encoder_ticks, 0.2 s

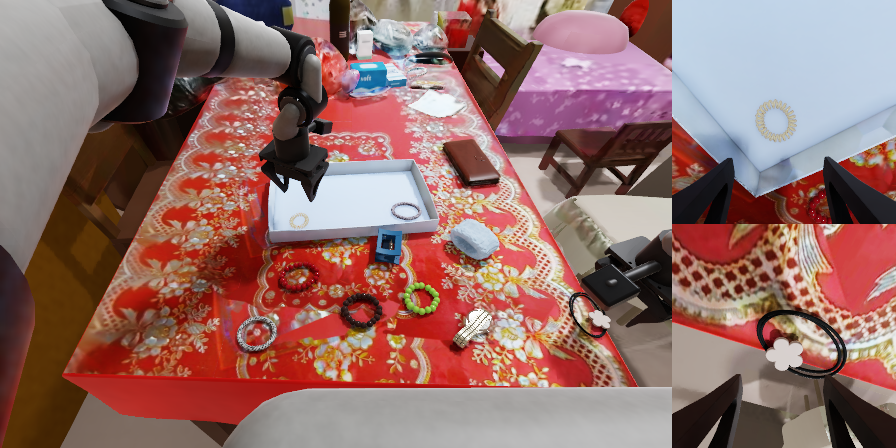R joints -98 80 -117 -104 -3 -6 -50, 318 -355 55, 1 1 -100, 95 31 1, 52. L joints -88 12 -96 -49 103 63 -6, 545 132 86, 5 -1 -100, -45 -89 -2, 56. Torso joints 488. Base. Camera 64 60 493, 70 0 -72, 0 -100 -1
935,2960,721,868,2015,1980,1483,52,1042,2188,952,1491,3224,2766,1978,56,488,0,0,2048

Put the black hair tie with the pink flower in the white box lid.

940,2960,721,874,2011,1972,1489,53,1042,2188,952,1491,3224,2766,1978,56,488,0,0,2048
